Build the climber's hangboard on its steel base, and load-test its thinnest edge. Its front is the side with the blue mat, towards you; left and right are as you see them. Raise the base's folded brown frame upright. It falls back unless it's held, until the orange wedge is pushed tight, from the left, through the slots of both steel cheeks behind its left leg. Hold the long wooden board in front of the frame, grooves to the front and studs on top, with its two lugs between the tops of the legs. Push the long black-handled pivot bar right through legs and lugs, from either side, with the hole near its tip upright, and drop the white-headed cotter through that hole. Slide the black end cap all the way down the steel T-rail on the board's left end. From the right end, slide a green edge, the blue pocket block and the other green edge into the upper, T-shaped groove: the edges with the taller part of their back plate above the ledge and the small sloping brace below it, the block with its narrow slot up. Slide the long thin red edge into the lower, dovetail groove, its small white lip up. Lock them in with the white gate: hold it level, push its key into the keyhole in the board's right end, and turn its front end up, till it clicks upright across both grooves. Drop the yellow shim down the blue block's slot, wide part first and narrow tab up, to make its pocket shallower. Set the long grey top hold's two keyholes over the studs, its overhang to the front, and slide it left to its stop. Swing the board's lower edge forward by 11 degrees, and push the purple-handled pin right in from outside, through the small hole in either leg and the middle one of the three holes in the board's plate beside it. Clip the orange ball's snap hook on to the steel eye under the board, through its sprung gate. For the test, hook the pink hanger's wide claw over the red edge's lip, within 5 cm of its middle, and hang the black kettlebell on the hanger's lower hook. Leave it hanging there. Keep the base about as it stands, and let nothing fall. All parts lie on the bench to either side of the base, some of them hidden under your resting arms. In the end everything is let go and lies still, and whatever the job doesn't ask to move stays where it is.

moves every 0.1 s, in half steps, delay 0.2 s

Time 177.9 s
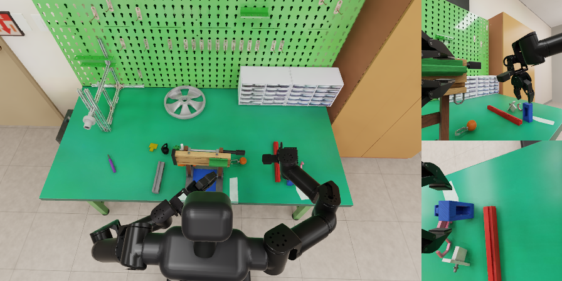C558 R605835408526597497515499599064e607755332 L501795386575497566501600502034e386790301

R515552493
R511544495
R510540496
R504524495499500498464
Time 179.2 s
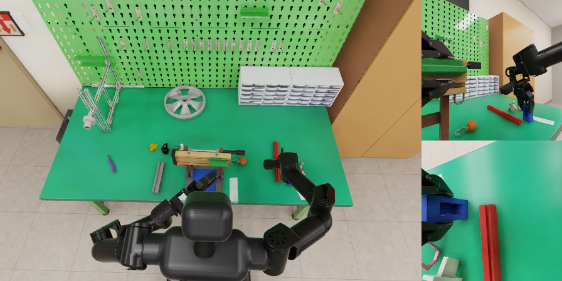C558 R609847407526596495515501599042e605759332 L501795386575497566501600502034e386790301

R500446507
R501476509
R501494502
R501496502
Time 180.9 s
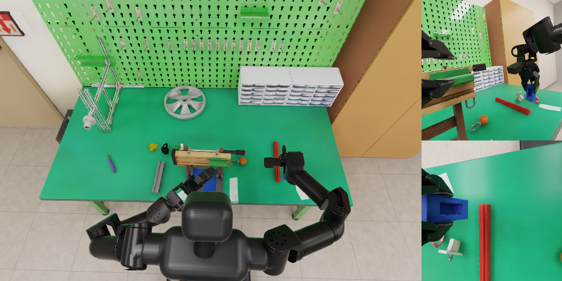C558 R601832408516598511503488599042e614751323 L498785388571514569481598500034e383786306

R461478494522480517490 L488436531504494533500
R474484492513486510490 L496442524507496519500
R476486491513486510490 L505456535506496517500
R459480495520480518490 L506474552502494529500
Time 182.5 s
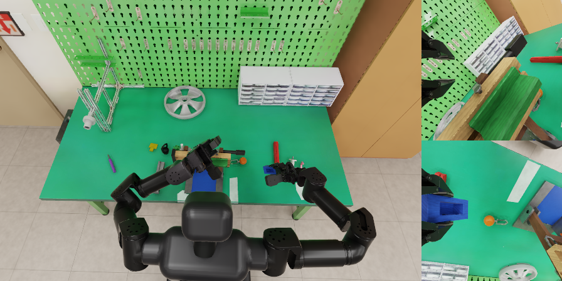C558 R575817405465579551476440576042e624741300 L503776427539549578425566497034e407776346

R462480495520482518490
R456478489521478520490
R457478491523478519490
R457478491523476519490
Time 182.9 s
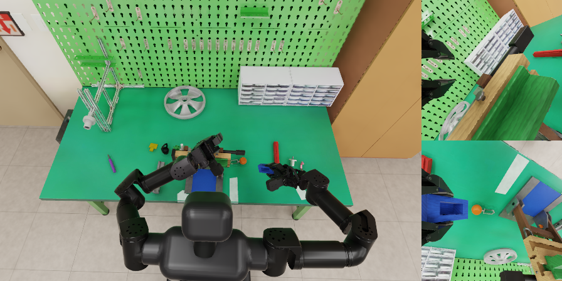C558 R568812404452568555474428565042e624741298 L504776431536550579422562497034e410774349

R455478492521476520490
R454476493523478521490
R454476493523478521490
R454478493521476520490
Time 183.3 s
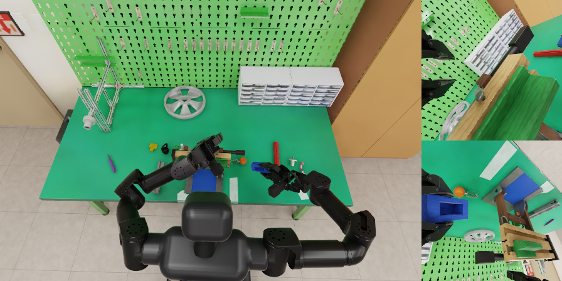C558 R558805403432547556476413544042e623743300 L504776431536550579422562497034e410774349

R452476494524476520490
R452474494524476520490
R452474494523478521490
R471484499513488513490
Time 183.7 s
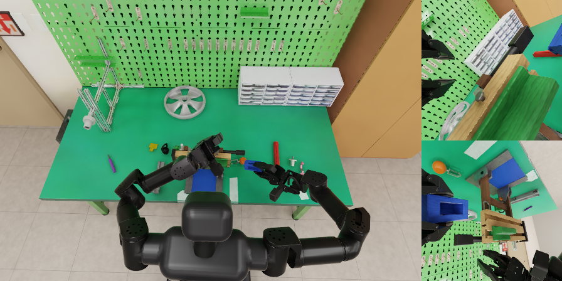C558 R549801401419530550481405526042e622747305 L504776431536550579422562497034e410774349

R474486500512488512490
R472482496516486514490
R468482498514486515490
R481488500507492507490e491522512
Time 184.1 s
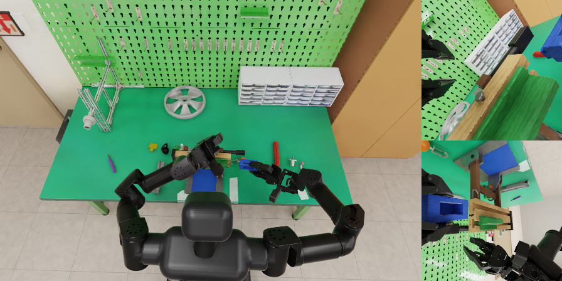C558 R543797400411516543489401513042e620750310 L504776431536550579422562497034e410774349

R484490501506494506490e492520510
R485492498507492507490
R483494496507492507490
R486490499507494507490
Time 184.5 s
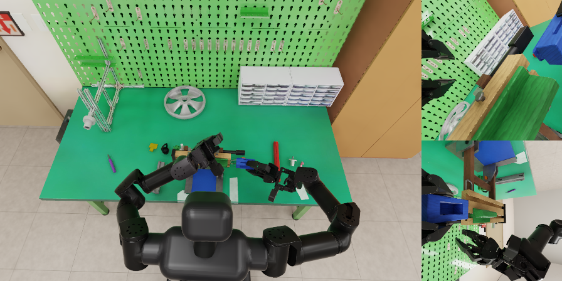C558 R538795400407507537494400505042e618754313 L504776431536550579422562497034e410774349

R486488499507494507490
R486488499507494507490
R487488501507494507490
R491492501503496505490
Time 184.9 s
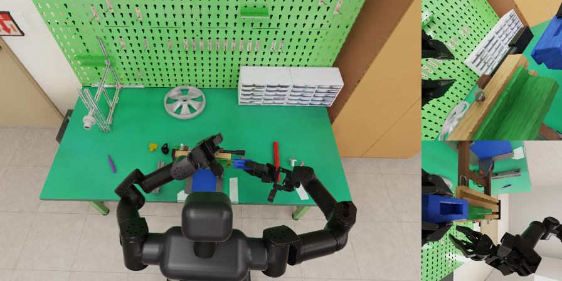C558 R536794399406502533498400501042e616756315 L504776431536550579422562497034e410774349

R497494502
R499496503
R499496503
R498496501
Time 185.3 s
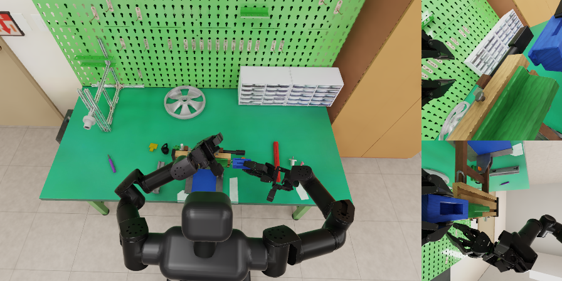C558 R535793399405500531500400499042e615757316 L504776431536550579422562497034e410774349

R500496500
hold
hold
hold
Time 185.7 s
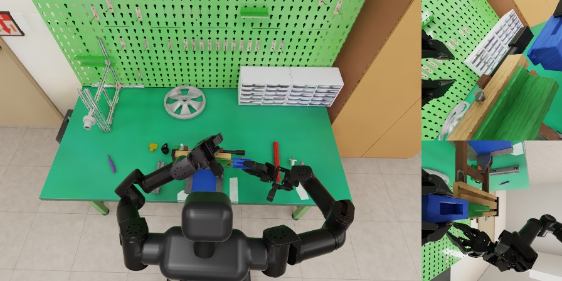C558 R535793399405499531500400499042e615757317 L504776431536550579422562497034e410774349

hold
R491498501
R487498501
R487500501497498499490
R488500500
R488500500
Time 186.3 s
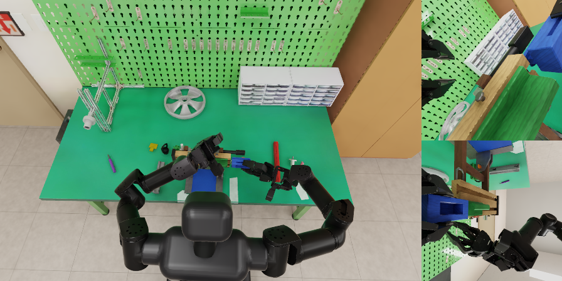C558 R533792400405499531501400499042e615757317 L504776431536550579422562497034e410774349

R488502500
R487504498
R489504497
R491504496
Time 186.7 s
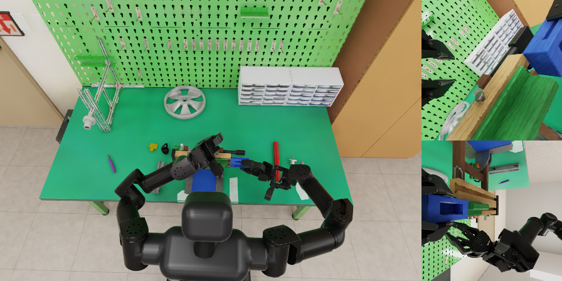C558 R532791400405499531500400499042e615757317 L504776431536550579422562497034e410774349

R492504495
R492504495
R492504495
R492504495
R492504495
R492504495
R492504495
R492504495
R492504495
R492504495
R492504495
R497504495
R504504495
R504504495
R503504498
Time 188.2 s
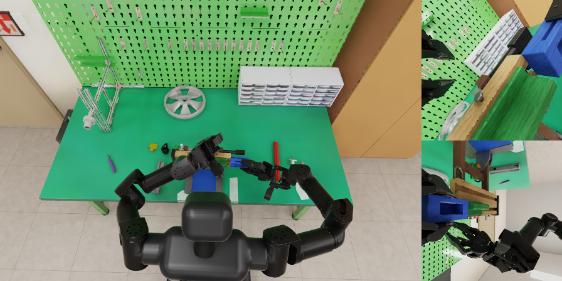C558 R532792400405499531500400499042e615757317 L504776431536550579422562497034e410774349

hold
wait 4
R501502502
R499502503
R497502502
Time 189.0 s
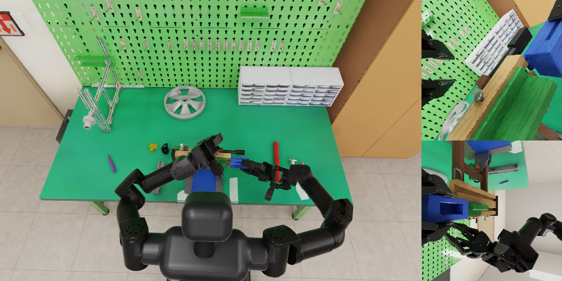C558 R532792400405500531500400500042e615758318 L504776431536550579422562497034e410774349

R493502500
R496502500
R496502498
R496504498
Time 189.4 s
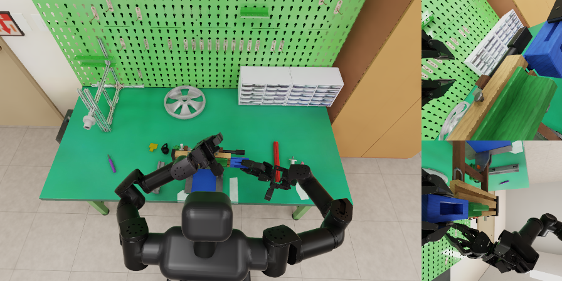C558 R532792400405499531500400500042e615758318 L504776431536550579422562497034e410774349

R497504499
R497506499
R497506499
R496504500
R496502500
R494502499
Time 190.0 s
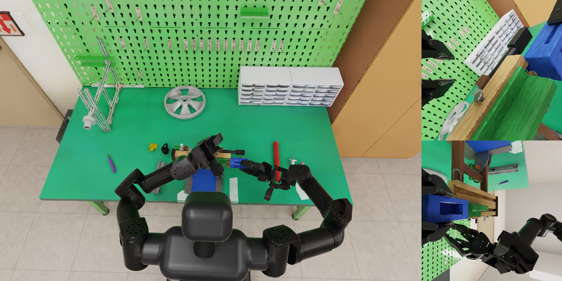C558 R531793400405499531500400499042e614758318 L504776431536550579422562497034e410774349

R493502500
R494502499
R496502498
hold
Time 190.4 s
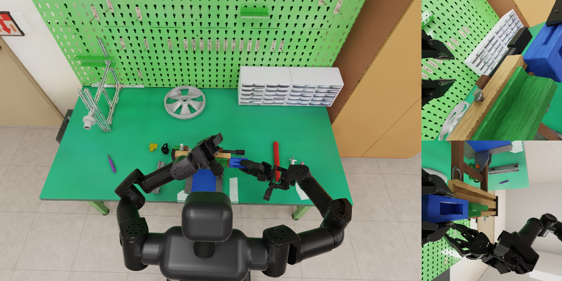C558 R531792400405499531501400499042e614758318 L504776431536550579422562497034e410774349

hold
hold
R496502500500500500507
R491502501
R479500501
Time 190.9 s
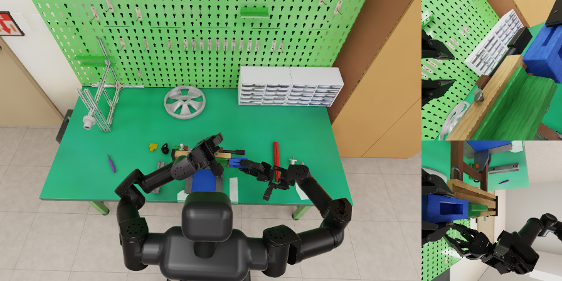C558 R530792400405499531501400499042e614758318 L504776431536550579422562497034e410774349

R471500502
R478502499
R481502500
R481502500
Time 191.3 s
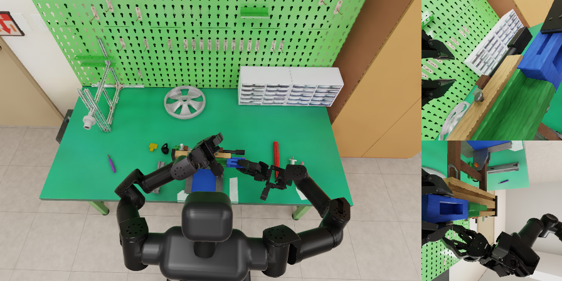C558 R527792400405499531500400499042e614759318 L504776431536550579422562497034e410774349

R481502500
R486502499
R486502499
R484502501
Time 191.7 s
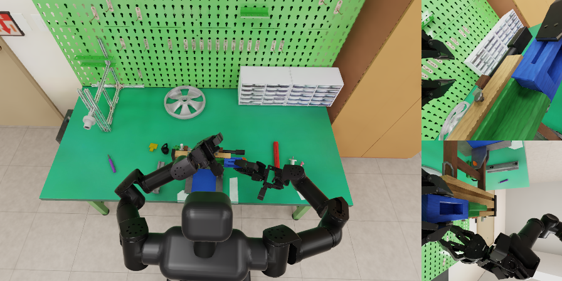C558 R524792401405499531501400499042e613760319 L504776431536550579422562497034e410774349

R483502499
R487502498
R494502499
hold
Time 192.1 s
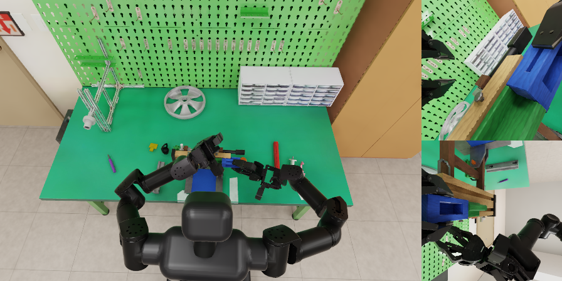C558 R521792401405499531501400499042e613760320 L504776431536550579422562497034e410774349

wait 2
R479502501
R463502501
R453502500
R458502500
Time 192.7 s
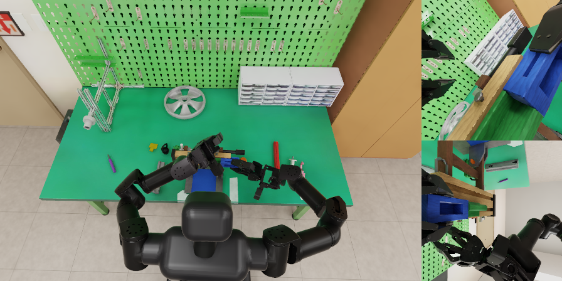C558 R517792401405499531501400499042e612761320 L504776431536550579422562497034e410774349

R471502499
R476502499
R477502500
R478502499
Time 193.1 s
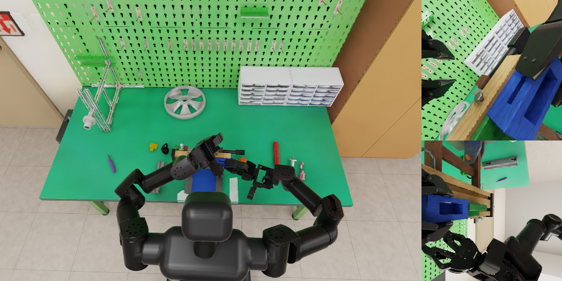C558 R511792401405499531501400499042e610763322 L504776431536550579422562497034e410774349

R483502499
R486502499
R486502499
R485502498
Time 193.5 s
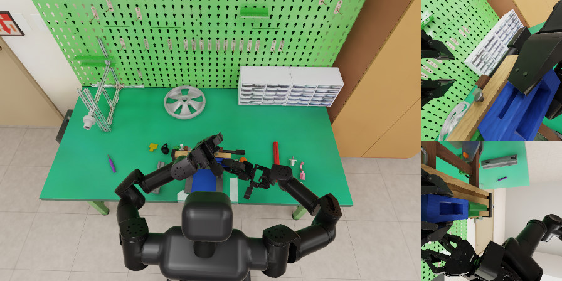C558 R508792401405499531501400499042e609764323 L504776431536550579422562497034e410774349

R483502499
R490502499
R497502499
hold
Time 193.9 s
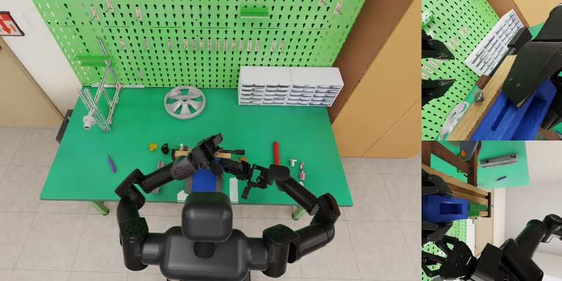C558 R505792401405499531501400499042e608765323 L504776431536550579422562497034e410774349

hold
R500502500499500498514 L469500500496508500500
R500502500499500498512 L440498502494516501500
R500500500500500500509 L413490511498514504500
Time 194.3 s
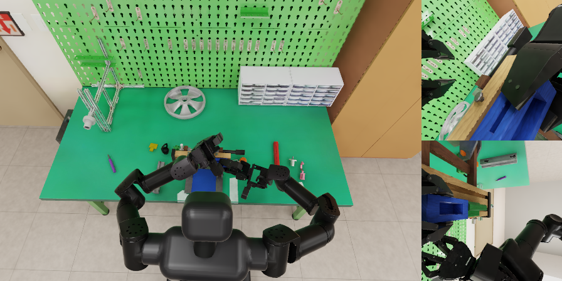C558 R505793401405499531500400499043e608765324 L504777430538551577422562498034e409773348

L439492507499508503500
R514496496 L440494506499510503500
R528498492 L437496501495518503500
R534500491 L414492508495514503500
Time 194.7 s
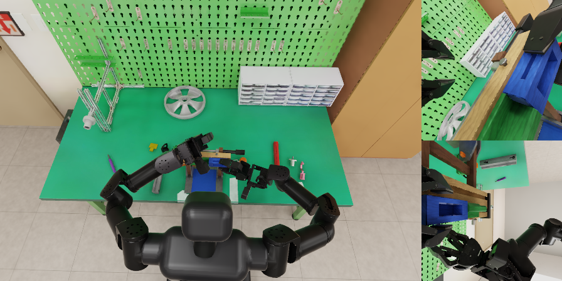C558 R505793401405500530500400500053e609765323 L492776430547554570421561506034e396767344

R525500494 L436490511499508503500
R525500494 L439496507498510504500
R530500491 L434498503495516503500
R534500491 L413494511496514505500
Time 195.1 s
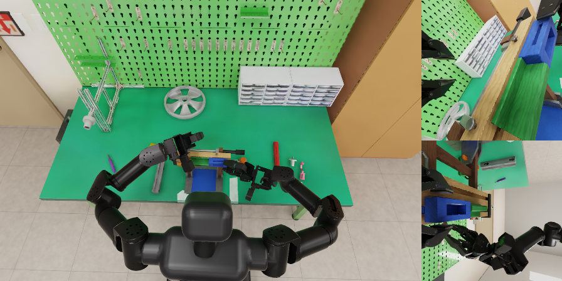C558 R510793399405500530500400500053e611763321 L481776431552556564421560512034e387762341

R525500494 L438494510498508504500
R511500498 L440498509498508504507
L436502502496514505507
L415504510496514505505
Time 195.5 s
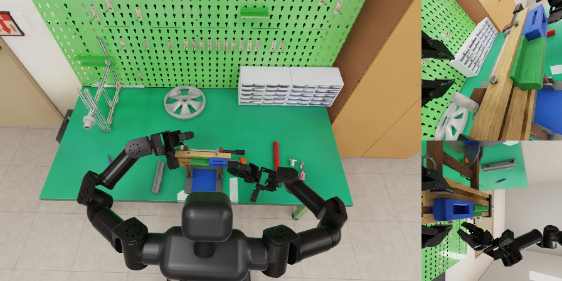C558 R515793398405500531500400500053e613761319 L468776431557559557421558518034e382755339

L441500508498510504500
L445518510501504509500
L447536505503506512500
L435546505502504515500
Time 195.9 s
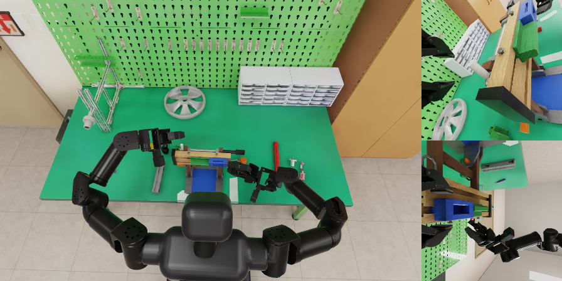C558 R515793398405500531500400500053e613761319 L456777432560562550421556525040e379751338

L455530504500502512500
L467538504503500512500
L470554504508498516500
L465570500507496519500
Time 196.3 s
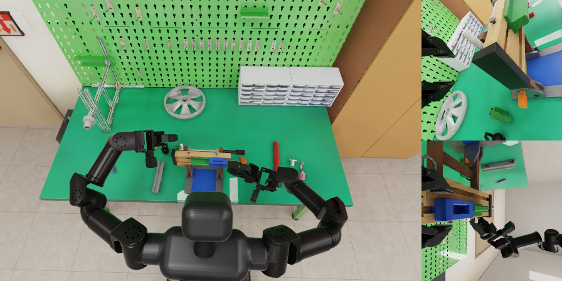C558 R515793398405500531500400500053e613761319 L447784433556567550417548528040e378750336

L477552497503498512500
L477552497503498512500
L472560501508498516500
L468572498507498519500
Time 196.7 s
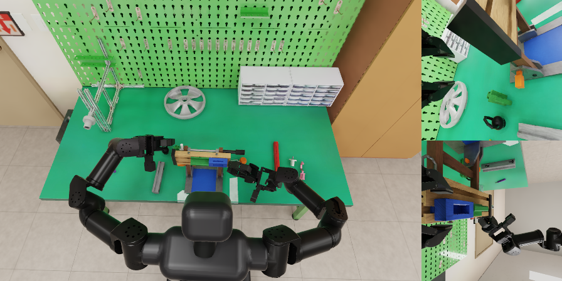C558 R515793398405500531500400500053e613761319 L441795434547570554412537529040e376752334

L479552496504498514500
L479552496506498513500e499522487
L471560502508496516500e499526484
L470574497506496517500
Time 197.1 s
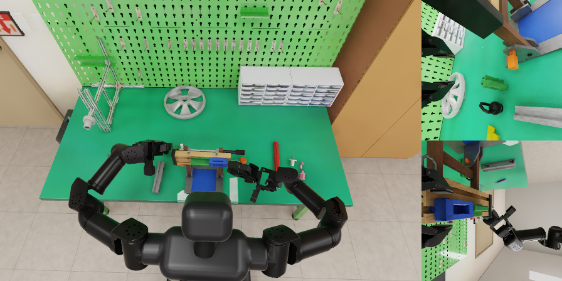C558 R515793398405500531500400500053e613761319 L436806435538572559408525529040e376755331

L482552497503498512500
L483554496504498514500
L476560503509496518500
L479572496506498517500
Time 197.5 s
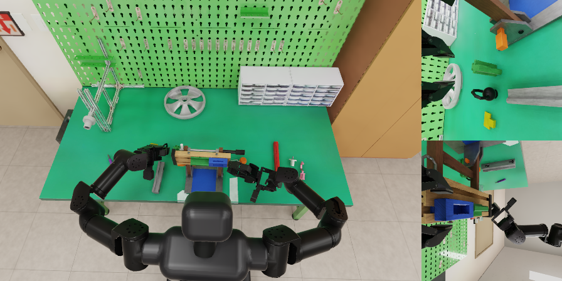C558 R515793398405500531500400500053e613761319 L429817436527572564405511528040e376759329

L487556494503498512500
L511532495501498506500
L529518498
L537512499501500502500
